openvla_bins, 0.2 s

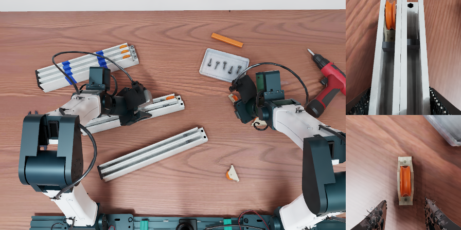R 218 -34 931, -23 -10 97, 86 -49 15, 35. L -85 -20 927, 71 6 70, 26 91 -34, 42. Camera 900, -4 -34 -94

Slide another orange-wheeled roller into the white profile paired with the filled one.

128 129 132 128 128 128 91 128 128 128 128 128 128 0
